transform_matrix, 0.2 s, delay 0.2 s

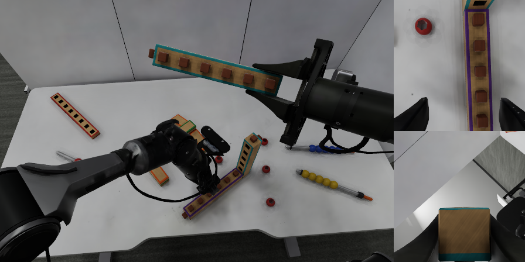R 260 -97 426, 62 76 -21, -60 27 -75, 31. L 246 -15 98, 7 -27 -96, -85 -53 8, 61. Camera -3 8 704, 54 -2 -84, -5 -100 -1
right matrix: 0.516 -0.596 0.615 0.260 -0.589 0.274 0.760 -0.097 -0.622 -0.755 -0.210 0.426; gripper: 0.031
left matrix: 0.529 -0.845 0.075 0.246 -0.807 -0.528 -0.265 -0.015 0.264 0.080 -0.961 0.098; gripper: 0.061

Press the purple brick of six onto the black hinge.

right gripper: 0.000
left matrix: 0.557 -0.825 0.097 0.226 -0.812 -0.566 -0.145 -0.037 0.174 0.002 -0.985 0.065
